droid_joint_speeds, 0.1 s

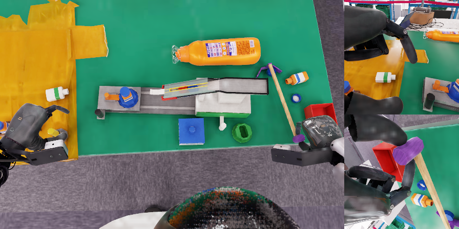R joints 9 -55 16 -111 36 27 13, 295 -377 78, 3 0 -100, 99 17 3, 20, tips 27 128 106, 34 123 150, 23 95 76, -2 102 77, -25 106 74. L joints 12 53 -10 -109 -19 -3 -11, 326 301 182, 22 -57 -79, -93 12 -34, 51, tips 49 -116 124, 49 -143 150, 20 -97 66, 0 -104 68, -17 -108 66. Camera 145 9 985, 24 0 -97, -1 -100 0

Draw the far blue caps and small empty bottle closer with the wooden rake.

[0.47, 0.04, -0.10, -0.43, -0.01, -0.09, 0.43, 0.86, 0.000, 0.000, 0.000, 0.000, 0.000, 0.000, 0.000, 0.000, 0.000, 0.000, 0.000, 0.000, 0.000, 0.000, 0.000, 0.00, 0.00, 0.00, 0.00, 0.00, 0.00, 0.00, 0.50, 0.000, 0.000, 0.000, 0.000, 0.000, 0.000, 0.000, 0.000, 0.000, 0.000, 0.000, 0.000, 0.000, 0.000, 0.000]
